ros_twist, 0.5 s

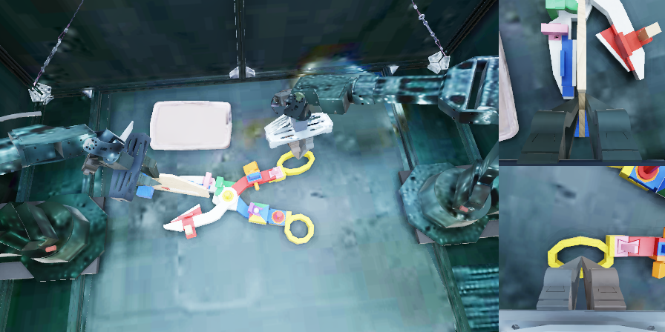R 144 -117 64, -22 -4 -97, -22 98 1, 0. L 95 227 93, -8 -33 -94, -97 25 0, 6. Camera -168 27 795, 37 -3 -93, -9 -100 -1

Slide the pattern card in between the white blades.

right_twist: {linear: {x: 0.000, y: 0.000, z: 0.000}, angular: {x: 0.00, y: 0.00, z: 0.00}}
right_gripper: {position: 0.000}
left_twist: {linear: {x: 0.000, y: -0.002, z: -0.026}, angular: {x: 0.02, y: 0.01, z: -0.01}}
left_gripper: {position: 0.000}
